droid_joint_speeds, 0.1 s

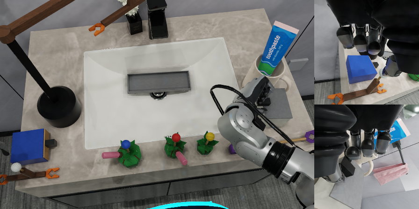R joints -47 -47 55 -1 -94 28 79, 348 -257 77, -5 -79 -61, -100 6 0, 32, tips -11 -75 149, -12 -121 147, 6 -80 107, 19 -83 99, 33 -86 91. L joints -32 79 -11 67 -28 -68 -75, 235 338 122, -11 -48 -87, 98 -22 0, 32, tips -7 71 147, -9 118 145, 7 78 106, 19 80 98, 33 85 91. Camera 76 30 669, 44 -4 -90, -8 -100 0

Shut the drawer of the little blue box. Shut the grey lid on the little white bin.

[-0.19, -0.20, -0.22, -0.29, 0.38, -0.22, 0.10, 0.56, 0.000, 0.000, 0.000, 0.000, 0.000, 0.000, 0.000, 0.000, 0.000, 0.000, 0.000, 0.000, 0.000, 0.000, 0.000, 0.48, 0.05, -0.02, -0.50, 0.33, 0.13, 0.79, 0.57, 0.000, 0.000, 0.000, 0.000, 0.000, 0.000, 0.000, 0.000, 0.000, 0.000, 0.000, 0.000, 0.000, 0.000, 0.000]
